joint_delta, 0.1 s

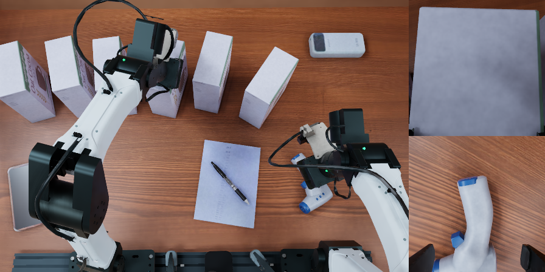R joints 1 71 43 -51 -3 -23, 221 -240 90, 17 4 -98, 40 -92 3, 69. L joints -16 108 83 -33 0 -1, 461 124 145, 51 -14 -85, -25 -97 1, 61. Camera 33 26 911, 31 0 -95, -1 -100 -1

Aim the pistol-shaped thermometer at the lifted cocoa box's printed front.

R485547437601478484501 L499480547429496501459
